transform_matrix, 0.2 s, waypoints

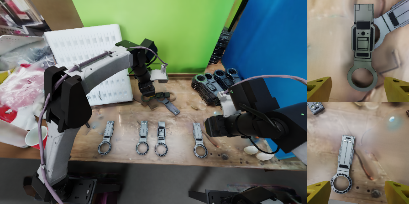R 235 -234 149, 37 7 -93, 21 -98 1, 59. L 440 31 85, 13 -24 -96, -97 -21 -8, 60. Camera 38 -25 587, 54 6 -84, 8 -100 -2
right matrix: 0.907 0.210 0.365 0.235 0.198 -0.978 0.071 -0.234 0.372 0.008 -0.928 0.149; gripper: 0.059
left matrix: 0.183 -0.974 0.131 0.440 -0.947 -0.211 -0.244 0.031 0.265 -0.079 -0.961 0.085; gripper: 0.060

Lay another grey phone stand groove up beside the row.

right matrix: 0.908 0.208 0.364 0.233 0.196 -0.978 0.069 -0.235 0.370 0.008 -0.929 0.147; gripper: 0.060
left matrix: 0.176 -0.977 0.119 0.438 -0.948 -0.201 -0.245 0.029 0.264 -0.070 -0.962 0.080
